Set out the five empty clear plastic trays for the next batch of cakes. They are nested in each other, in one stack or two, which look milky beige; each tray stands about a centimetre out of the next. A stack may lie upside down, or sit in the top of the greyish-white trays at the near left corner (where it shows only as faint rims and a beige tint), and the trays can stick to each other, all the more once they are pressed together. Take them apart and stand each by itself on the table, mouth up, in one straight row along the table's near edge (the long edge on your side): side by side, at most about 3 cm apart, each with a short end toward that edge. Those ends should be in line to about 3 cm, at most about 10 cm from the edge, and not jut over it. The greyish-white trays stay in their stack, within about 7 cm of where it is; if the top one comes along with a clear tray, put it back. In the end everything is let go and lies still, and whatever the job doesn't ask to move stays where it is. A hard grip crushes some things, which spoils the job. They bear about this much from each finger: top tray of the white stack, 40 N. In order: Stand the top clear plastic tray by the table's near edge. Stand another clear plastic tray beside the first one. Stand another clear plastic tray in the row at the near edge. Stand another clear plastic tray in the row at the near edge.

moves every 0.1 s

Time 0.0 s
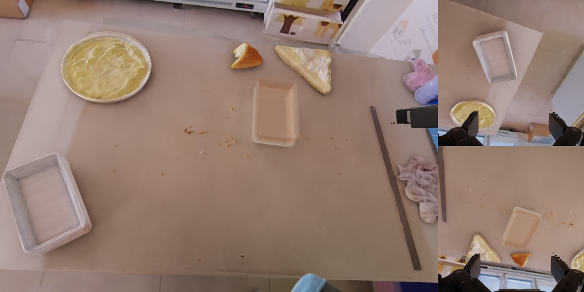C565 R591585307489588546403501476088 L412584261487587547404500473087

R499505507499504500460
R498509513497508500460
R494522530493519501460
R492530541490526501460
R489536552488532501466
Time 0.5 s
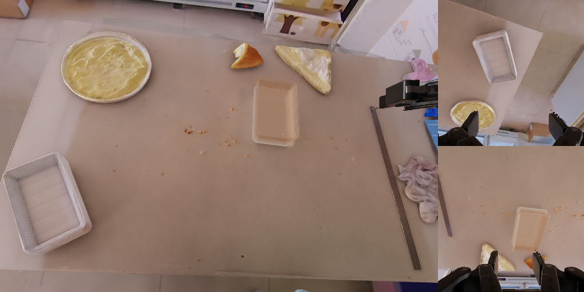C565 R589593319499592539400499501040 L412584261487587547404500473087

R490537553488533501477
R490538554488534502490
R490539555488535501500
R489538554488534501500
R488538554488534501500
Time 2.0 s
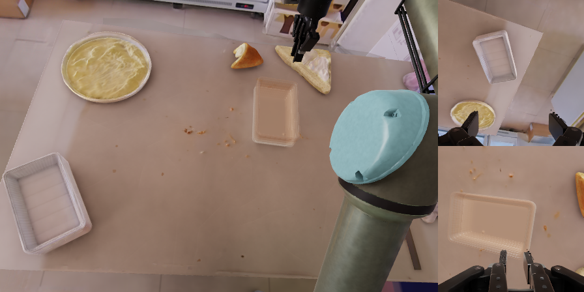C565 R574645389501595469498531595024 L412584261487587547404500473087

R495540514495514501500
R497539502497508501500
R499532493
R499522494
R500509496
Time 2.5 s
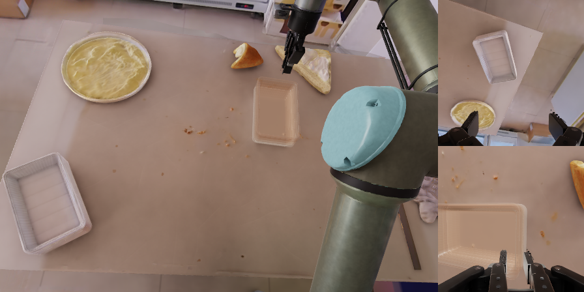C565 R573659389497594465507535593024 L412584261487587547404500473087

R500504498
hold
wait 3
R501508499
R502516498
R502521496500501500500
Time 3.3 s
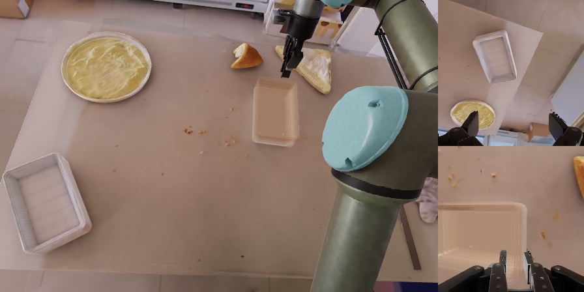C565 R573663389497594465507535593024 L412584261487587547404500473087

R502520495
R501516495
R500513496
R500506498500500500476
R500502499500500500476
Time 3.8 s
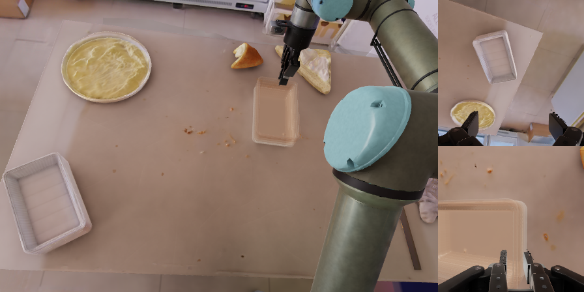C565 R573669387497594465508535593016 L412584261487587547404500473087

R500499500500500500476
R500499500500500500491
hold
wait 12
R498500490
R497500480
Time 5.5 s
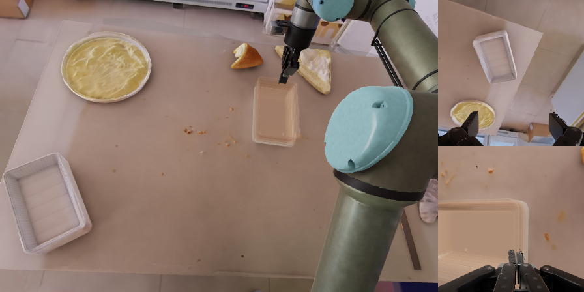C565 R573669385497594465508535593003 L412584261487587547404500473087

R495500464
R493501456500499500497
R492501450
R492500451500498500497
R493500451
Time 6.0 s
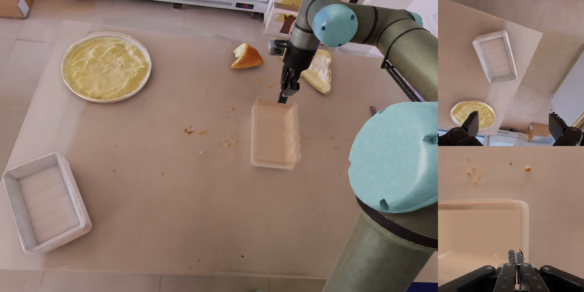C565 R571668365497594465507535594003 L412584261487587547404500473087

R492501451
R493501451500499500497
R492501451
R493501451500498500497
R492501451
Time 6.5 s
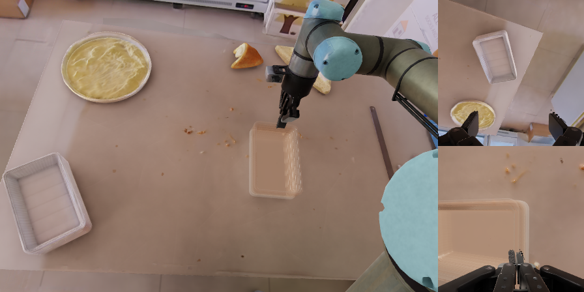C565 R567668343498594466505535594003 L412584261487587547404500473087

R493501451
R492501451
R492501451500499500497
R492501451
R493501452500498500497
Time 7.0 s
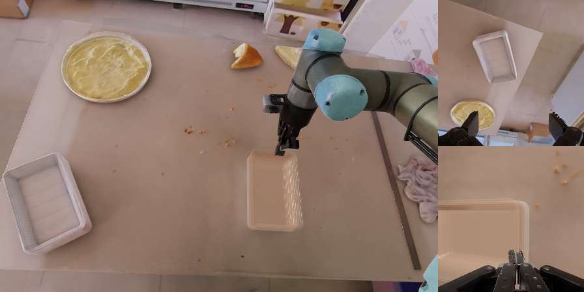C565 R564668322498594466504534594003 L412584261487587547404500473087

R493501453
R495501464
R496501475
R498492489
R499483494
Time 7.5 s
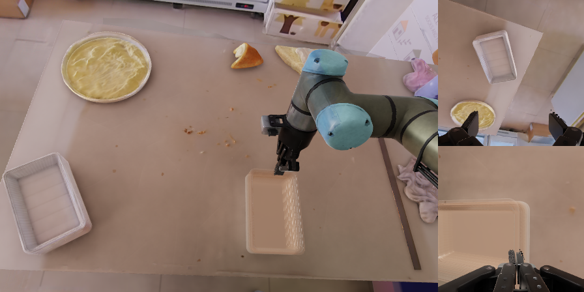C565 R562667309499594466503534594003 L412584261487587547404500473087

R500477499
R500479500
R500488500
R500495500
hold
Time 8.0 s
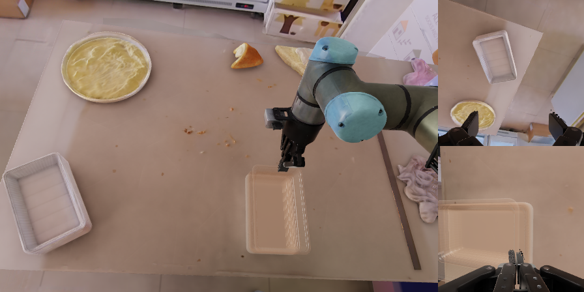C565 R562660309499594466503534594003 L412584261487587547404500473087

hold
R512500499
R524499499
R548499498
R561499497
R572503496
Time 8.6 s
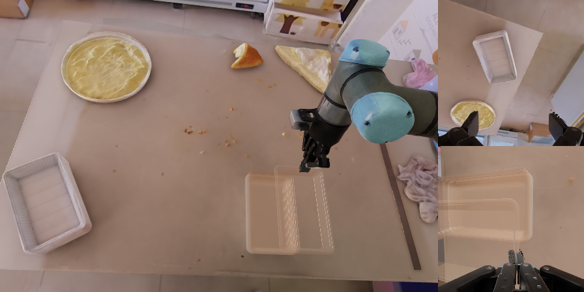C565 R580659309499594466503534594003 L412584261487587547404500473087

R571506496
R570513497
R569516497
R569522497
R568524496
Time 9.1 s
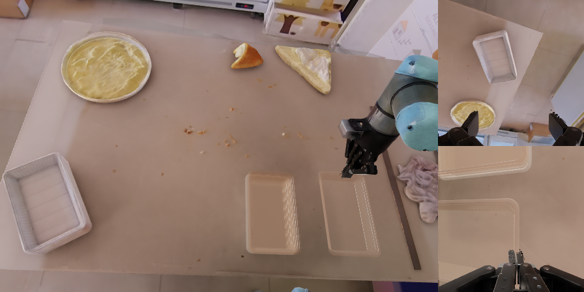C565 R612665308499594466503534594003 L412584261487587547404500473087

R565526497
R563526497
R547529497
R533532497
R513527498
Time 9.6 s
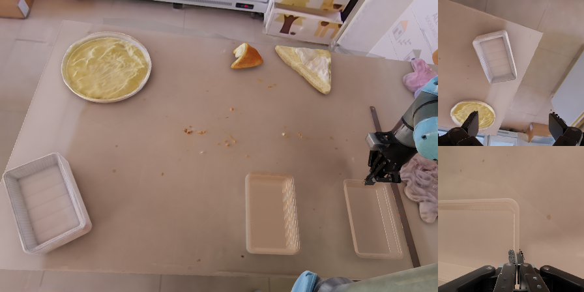C565 R634677307499594466503534594003 L412584261487587547404500473087

R506521498
R499510499500500500514
R499506499500500500513
R499501499499500500513
hold
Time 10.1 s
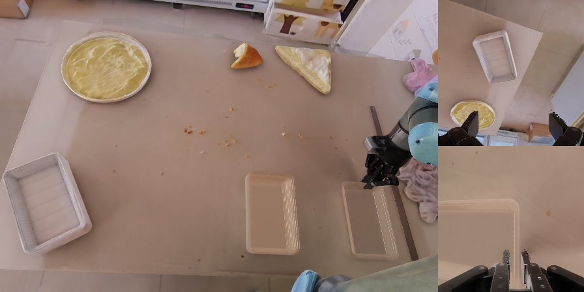C565 R634681307499594466503534594017 L412584261487587547404500473087

hold
hold
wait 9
R500490504
R500480507
R484471511501500500507
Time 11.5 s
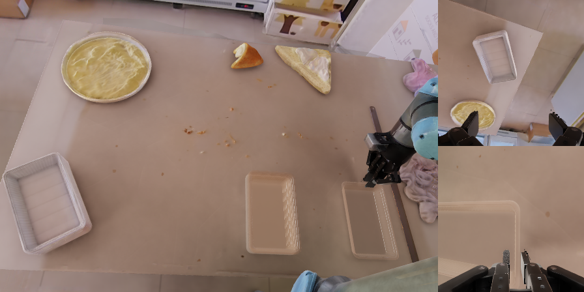C565 R634677308499594465503535594017 L412584261487587547404500473087

R467470511501500500507
R446473510501499500507
R440477509
R433480507
R433481507
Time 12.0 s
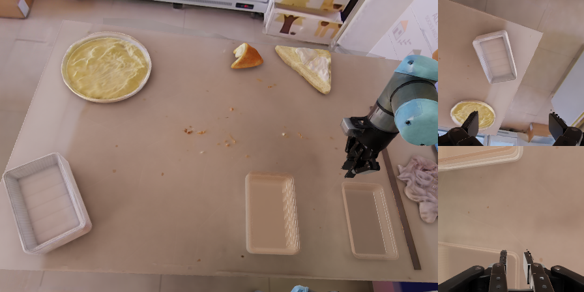C565 R609667312499594465502535594023 L412584261487587547404500473087

R432481506
R433481507
R433481507
R432481507
R436485505
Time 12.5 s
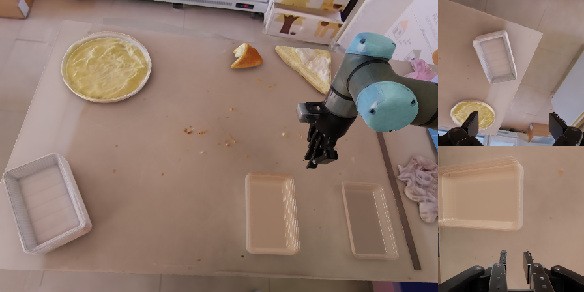C565 R578659314499594465502535594023 L412584261487587547404500473087

R441488504
R457500500
R469510496
R485517494
R493517494
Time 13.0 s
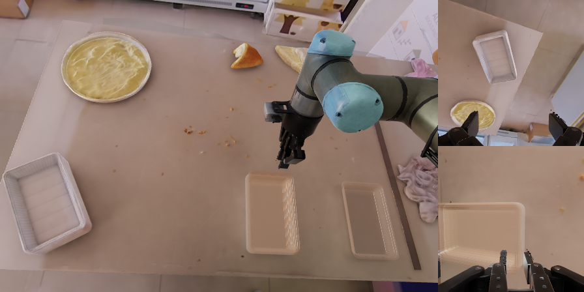C565 R563661313499594466502534594023 L412584261487587547404500473087

R499511497
R500505498
hold
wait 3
R500507499
R500515498
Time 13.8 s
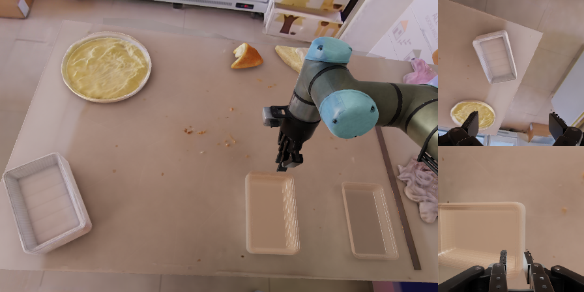C565 R563664312499594466502534594023 L412584261487587547404500473087

R500521496
R501521495
R500517495
R500514495
R500508497500501500476
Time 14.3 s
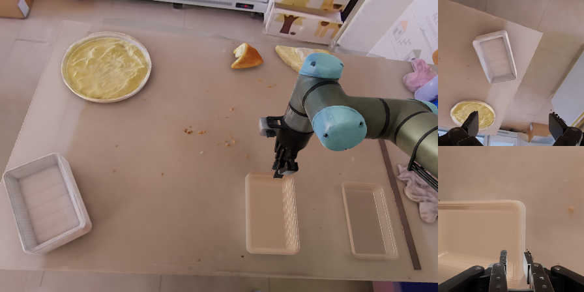C565 R563672310499594466502534594023 L412584261487587547404500473087

R500504499500501500476
R500500500500501500477
R500500500500500500491
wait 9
R500495500
R500489500
